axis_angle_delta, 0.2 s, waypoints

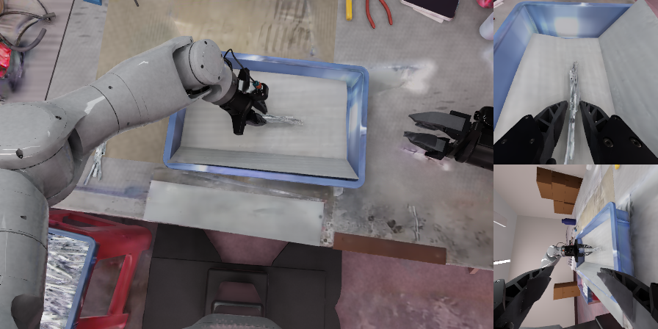R 404 -288 199, 31 92 -23, -4 -23 -97, 78. L 460 -10 37, 0 -57 -82, -100 0 1, 20. Camera 150 16 850, 23 0 -97, 10 -99 2

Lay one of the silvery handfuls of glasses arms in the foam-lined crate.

right position: 0.0 0.0 0.0; gripper: 7.9
left position: 0.0 -0.2 -0.4; rotation: -0.44 -0.70 -0.56 0.5; gripper: 0.0
